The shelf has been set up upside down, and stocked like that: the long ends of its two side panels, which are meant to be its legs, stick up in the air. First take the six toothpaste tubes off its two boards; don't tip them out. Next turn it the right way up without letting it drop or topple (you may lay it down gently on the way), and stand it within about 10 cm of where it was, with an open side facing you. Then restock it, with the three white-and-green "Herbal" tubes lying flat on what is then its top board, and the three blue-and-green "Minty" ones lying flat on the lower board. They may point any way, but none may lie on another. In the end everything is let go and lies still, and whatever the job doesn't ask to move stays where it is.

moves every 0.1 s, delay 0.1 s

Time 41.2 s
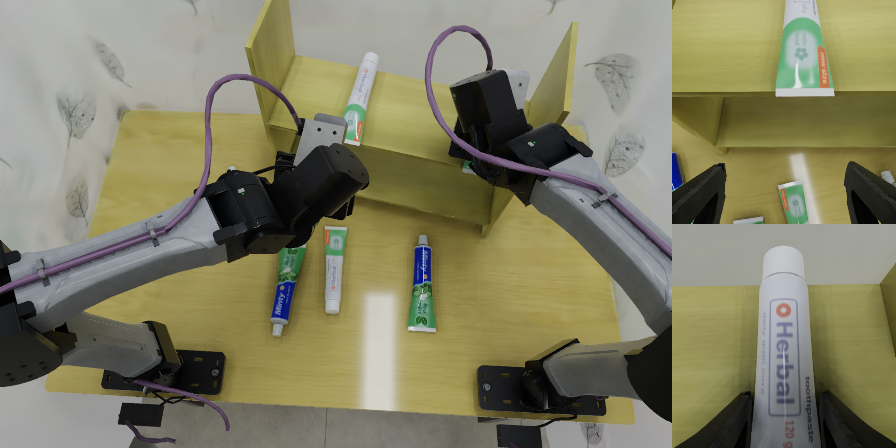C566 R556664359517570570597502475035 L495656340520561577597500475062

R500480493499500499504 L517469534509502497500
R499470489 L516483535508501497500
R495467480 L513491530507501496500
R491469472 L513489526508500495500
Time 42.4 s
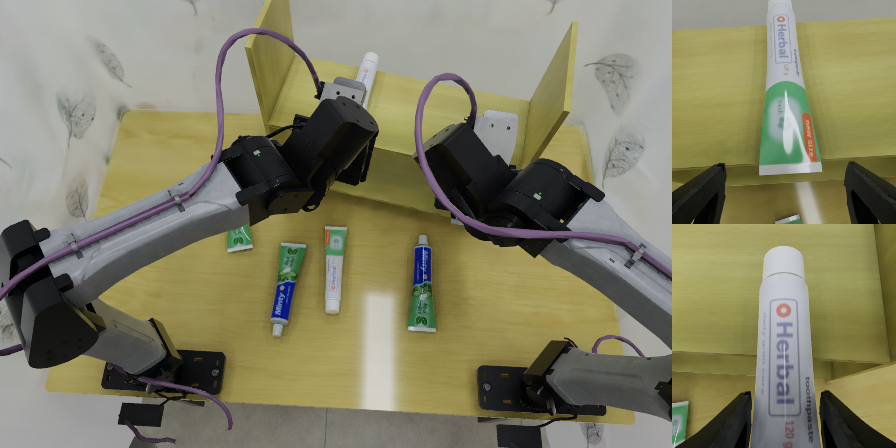C566 R546657333513573567598500481035 L500655351523560577595502470062

R508494472504507499500 L505480512508497494500
R510493476504507499500 L505480512508497494500
R510493478504507499500 L505480512508497494500
R508492476504505499500 L505480512508497494500
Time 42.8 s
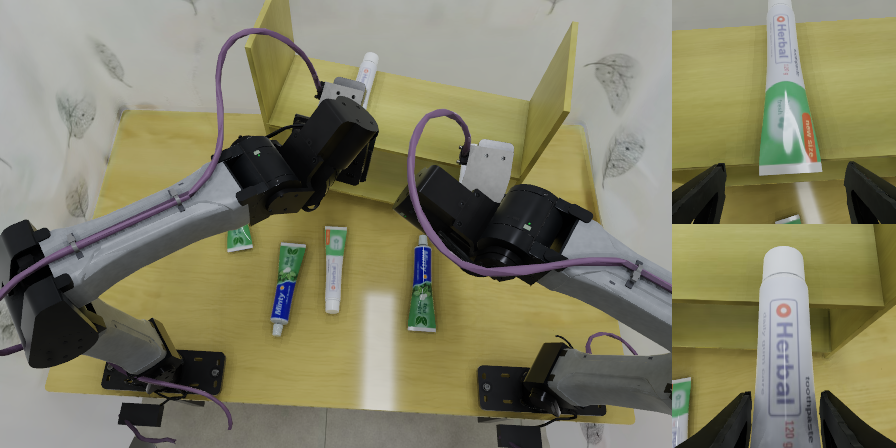C566 R543658323514573566598500479035 L500655351523560577595502470062

R509491484505505499500 L504481511508497494500
R510490488505505499500 L503483510507498495500
R510490490505505499500 L502486507505498497500
R508490489505504499500 L501489505504499498500
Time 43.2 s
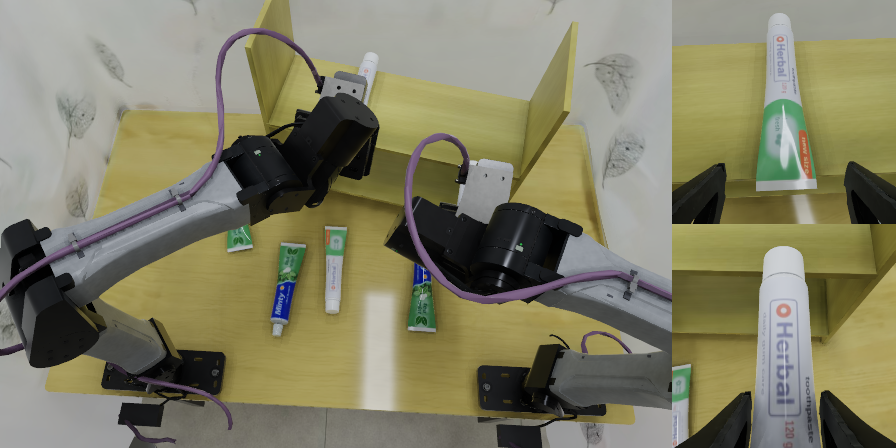C566 R543658317515574566598500478035 L501652353524556579596500471062

R507490491505503499500 L500491504503499498500
R507489493505503498500 L501492504503499498500
R507489496505503498500 L500493503502499498500
R507489496505503498500 L500493503
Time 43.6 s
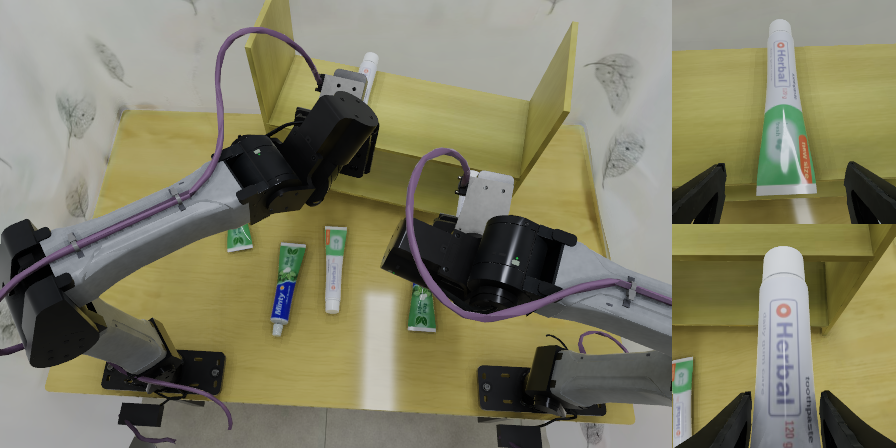C566 R542659313514574566597501477035 L501652353524555580596500471062

R506489495505502498500 L500493503
R505488497505502498500 L500493503
R506488499505502498500 L500493503
R506488502505502498500 L501493503
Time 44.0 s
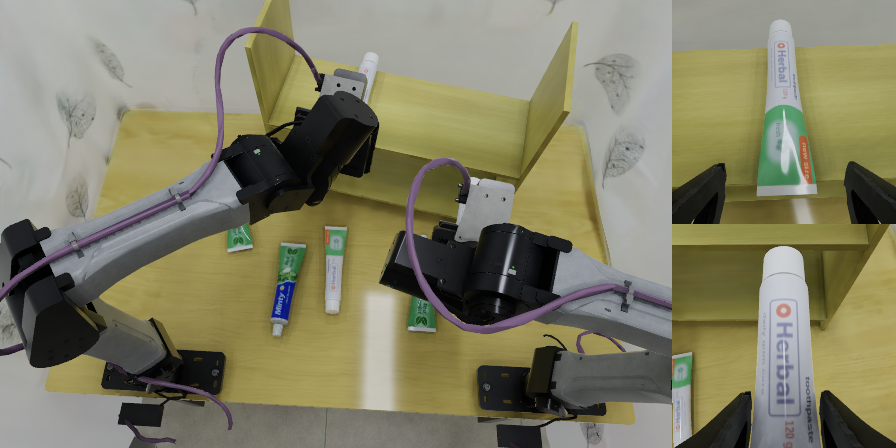C566 R542659311515574566597501476035 L501652354524555580596500471062

R506487503506501498500 L501493502
R505487503506501498500 L501495502
R505487503505500497500 L500496501
R506487503505500497500 L500497501
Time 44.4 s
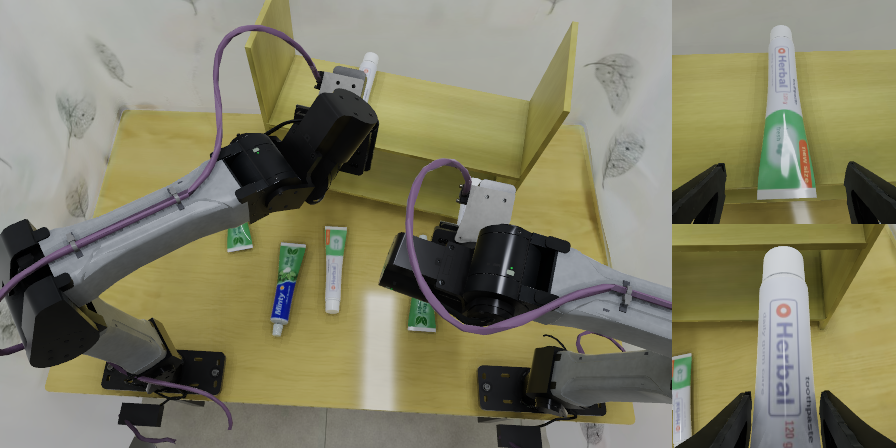C566 R542659311515574566597502475035 L501651354524554580596499471062

R506487503505500497500 L500497501
R505488503505500498500 L500497501
R505488503505500498500 L500497501
R505487503505500498500 L500497501
R505488503505500498500 L500497501
R505487503505500498500 L500498501
R505487503505500498500
R505487503505500498500
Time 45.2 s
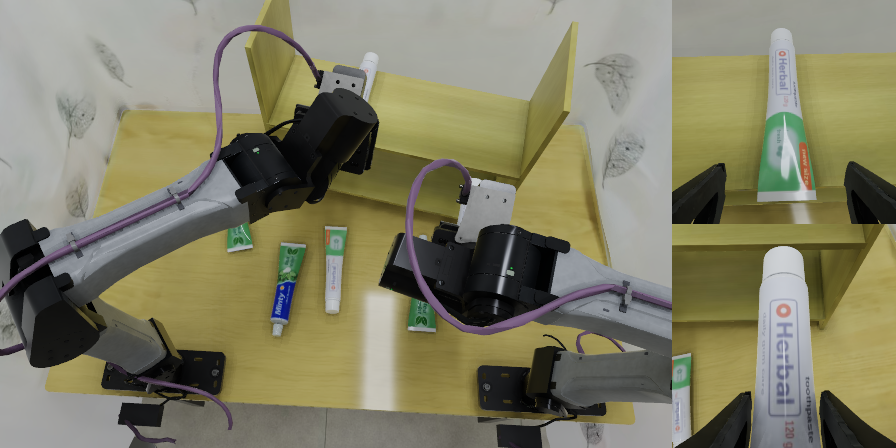C566 R542659311516574566597502475035 L501650354524554581596499472062

R505488503505500497500
R505488503505500498500
R505489503505500498500
R505491503504501498500
R504491502504501498500
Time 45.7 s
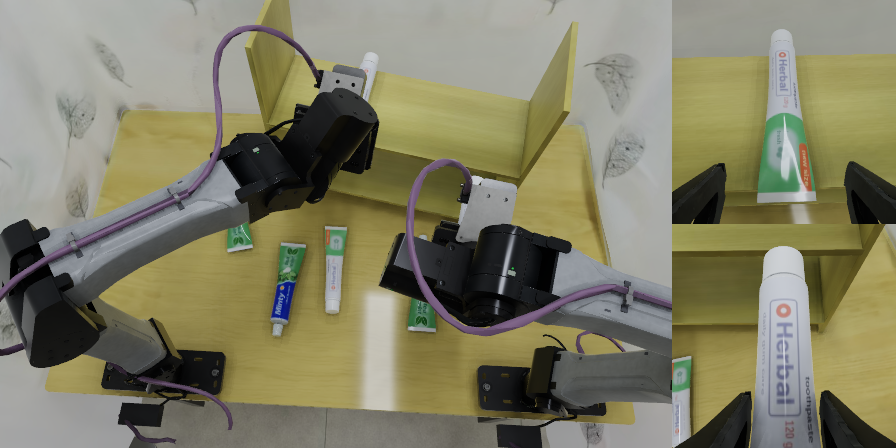C566 R542658311516573567597501475035 L501650354524554581596499472062

R504491502503501498500
R504491502503500499500
R503492502503500499500
R504493502503500498500
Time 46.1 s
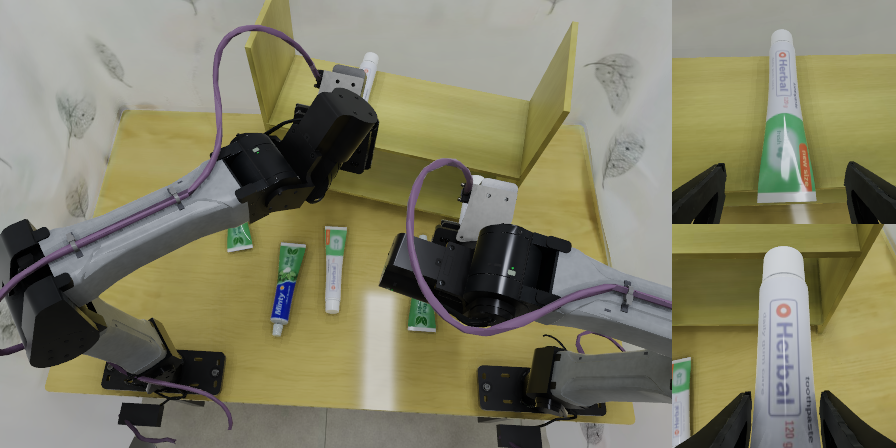C566 R543658311516572567597501475035 L501650354524553581596499472062

R504492502503500499500
R504493502503500498500
R496503501503499499500 L504504513
R489513500503497499500 L508509527501499500500
R489514501503498498500 L509510526
R486521501503498498500 L512515526499500500500
R484525502503498500500 L514515525
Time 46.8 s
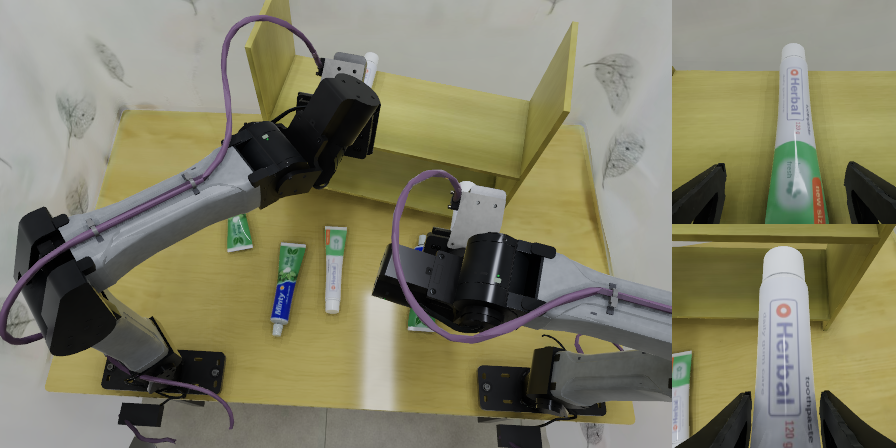C566 R540661310515572567597500478035 L501651361521552583597500475062

R481531500503497500500 L514519525
R479533501504497501500 L512526521
R476533501504496502500 L511528512499503500500
R476533501504497502500 L509528506499503500500
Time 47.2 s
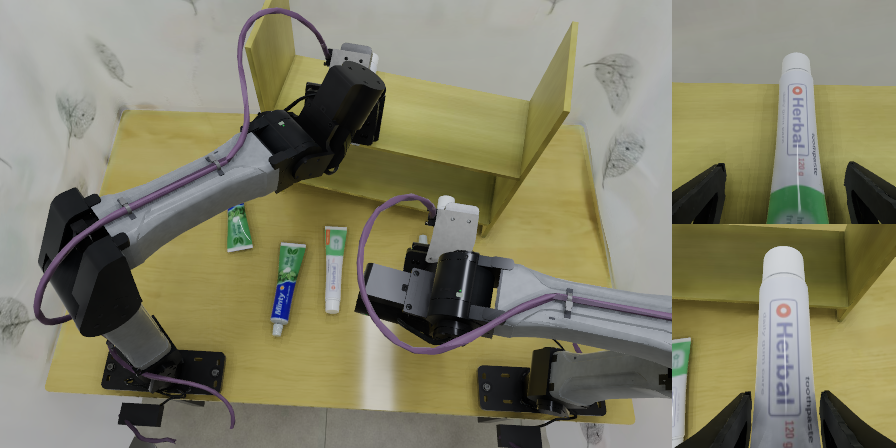C566 R536671310514572567598498481035 L503656369520552583597499477062

R476533502504497502500 L506526501498503501500
R476533502504497502500 L504523499498503501500
R476533501504496503500 L504517498498502501494
R476532501504496503500 L503516498497502501494
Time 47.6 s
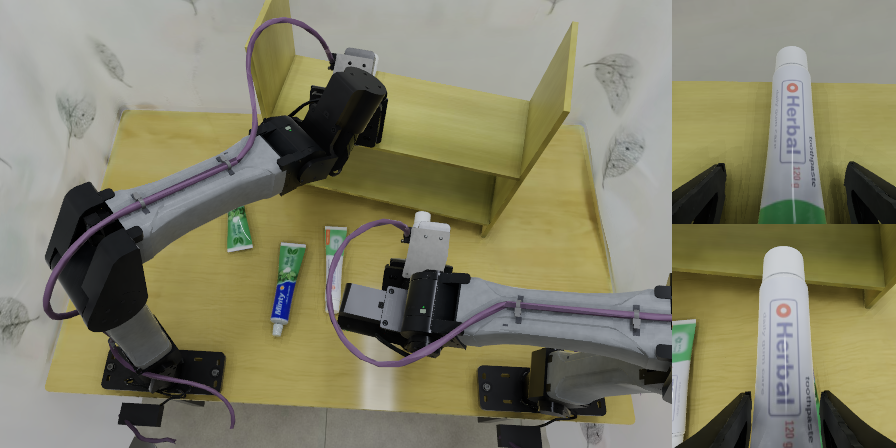C566 R528685309511572568599498485035 L505660371521551583597499476061

R476532501504496503500 L503515497497502501488
R477533501504496502500 L503516497497502501488
R478534501504496501500 L502516497497502502488
R478533500504495501500 L502516497497502502488
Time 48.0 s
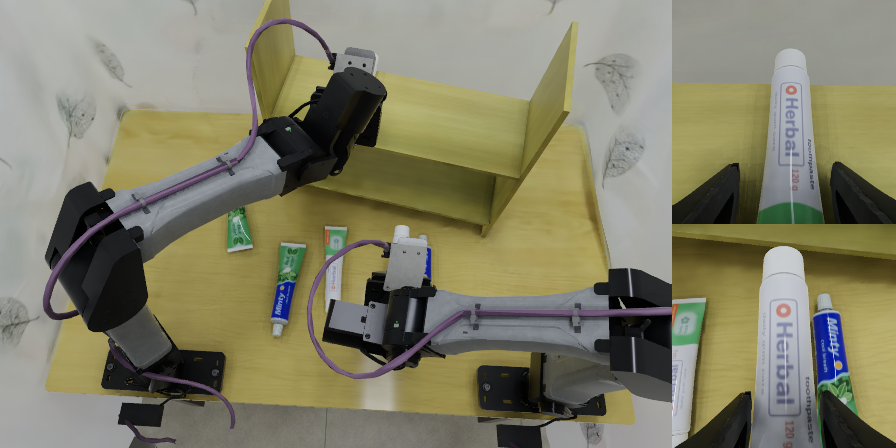C566 R522697308508572569599500489035 L505659371522550584597498476045

R479533501503495501500 L502508496496502502488
R480534501503495501500 L501500495496502502488
R484535501503496501500 L499489488496502502488
R488536500503497501500 L498478483497502502488
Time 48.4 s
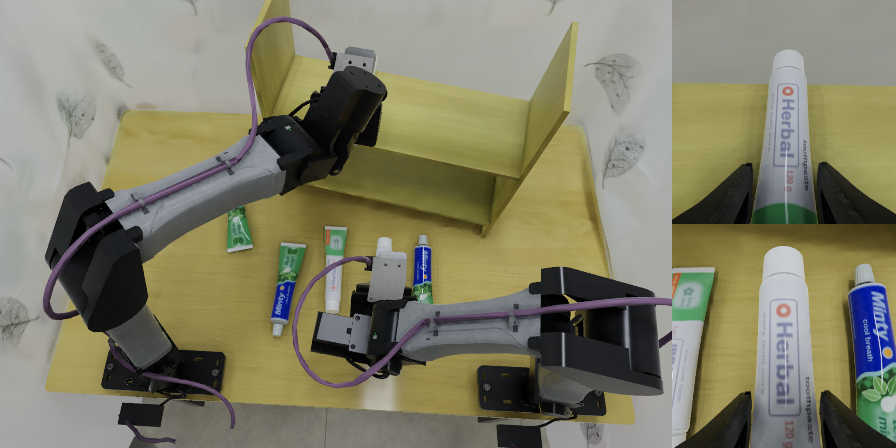C566 R516709308505572569600500493035 L505659371521551583597499476033

R493532500503498501500 L496478471498502500488
R496528501503498502500 L493479460499502499488
R497521502503499502500 L489488450499501500489
R498517502503499501500 L486500447498500501490
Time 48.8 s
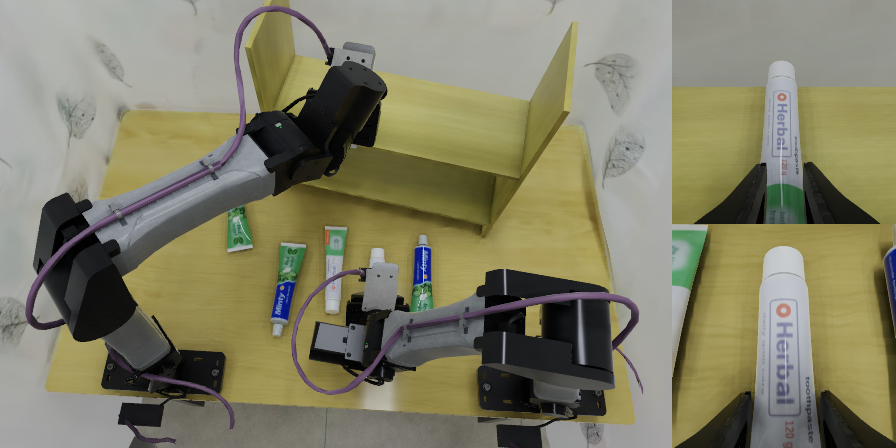C566 R515720308504572569600500494035 L504651365523551583597498474016

R498510502503499500500 L484511449496499503492
R500505501 L484515451496499503495
R502506499501499498524 L483514452496499503500
R504506498500499498524 L482512451497498502500
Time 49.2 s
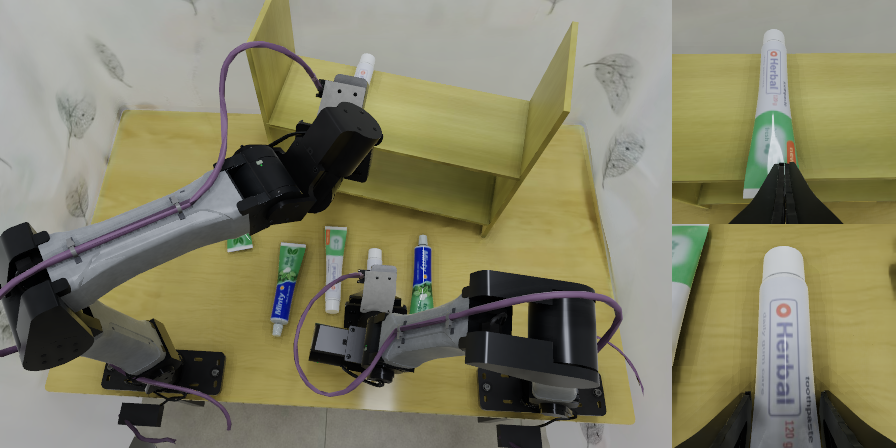C566 R513722308502570571600503494039 L502651350524551582596498473000

R505505498500499497515 L481511452498498502500
R507506498500499496500 L480512452498497502500
R507501497500499496500 L477515454497497503500
R507496496500499496500 L474517456497496503500
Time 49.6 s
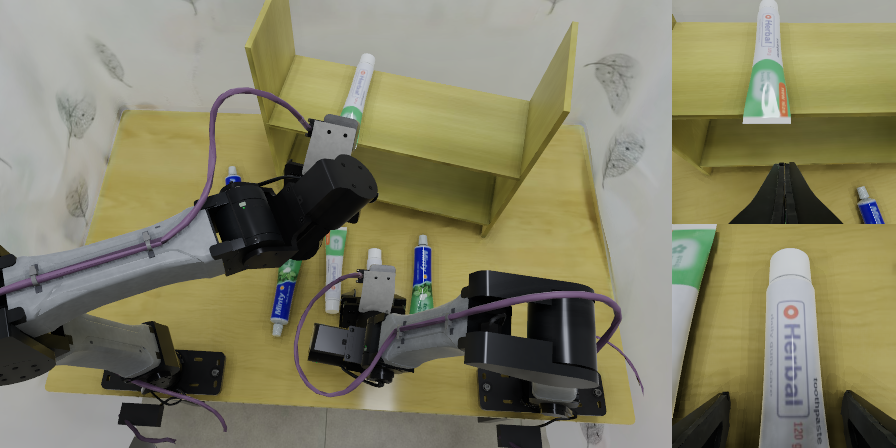C566 R513722309501570571600505494058 L499651335526552582596497472000

R506481495500499496500 L467524466496495504500
R505467494500500497500 L461529475496493505500
R502457497503502500500 L456534488495492505500
R500455501505504503500 L456536495495493505500
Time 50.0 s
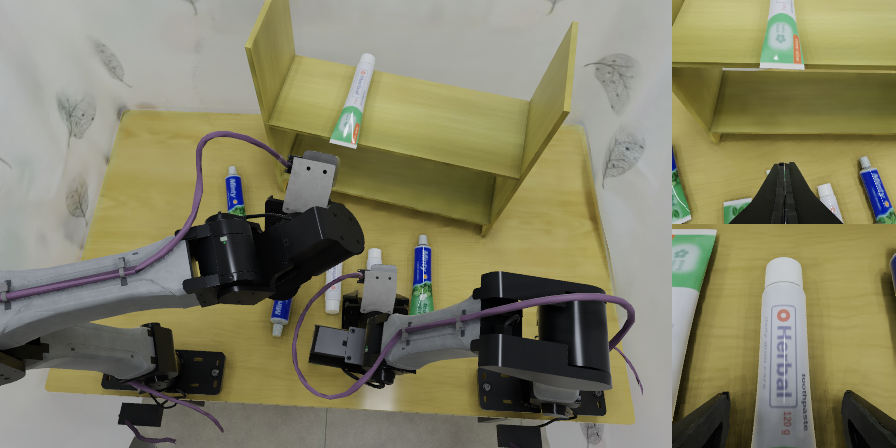C566 R513717308502570571600503495058 L492656325523554581597496475000

R506466507509507505500 L456537501495494504500
R509474512512510506500 L458536505495494504500
R509478517515512509500 L462534506495496502500
R507478521517513513500 L466533507495498502500
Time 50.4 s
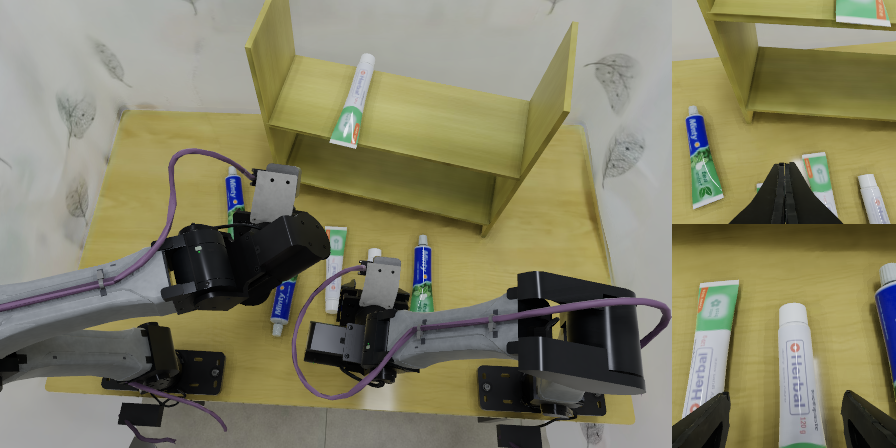C566 R512708309501565576599510490058 L478665327514557581599499484000

R506477523518514516500 L467533508496499502500
R507477523519514517500 L469532509496500501500
R507476523519514518500 L470531510497501501500
R507475522519513520500 L471530511497502501500
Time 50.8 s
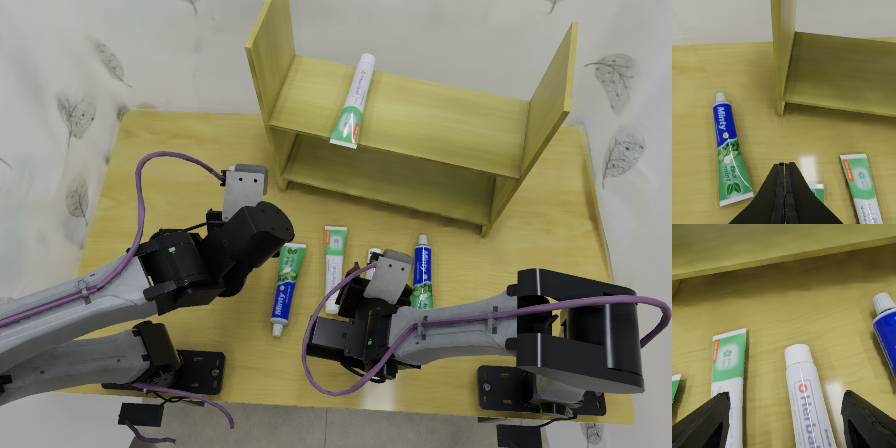C566 R513704314503555584595524482058 L467673331509559580599499490000

R507474522518513521500 L473529512498503501500
R506473521518512522500 L475528513498504501500
R504471520518512522500 L477527514498505501500
R504472519517512523500 L478526516499506500500
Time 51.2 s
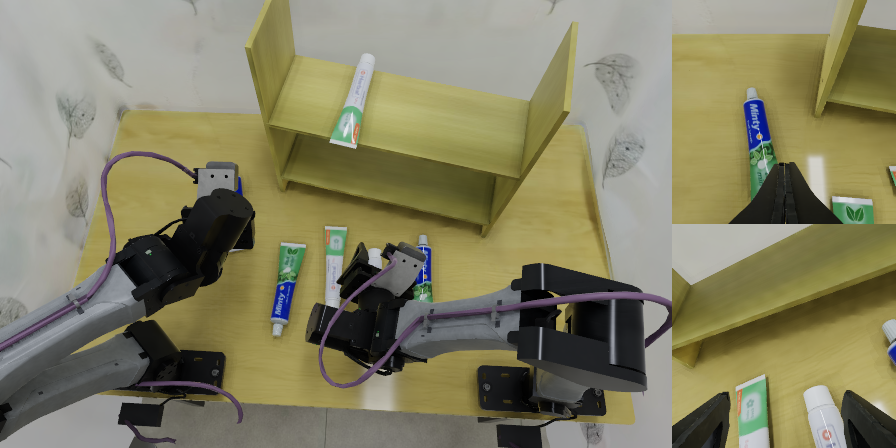C566 R514699320505541591587543476058 L454680336504560580600500496000

R504471519517511523500 L479525517500507500500
R504471518517511523500 L480524518501507499500
R504470518516511524500 L482522519502508499500
R503469517516510524500 L483521521502508499500
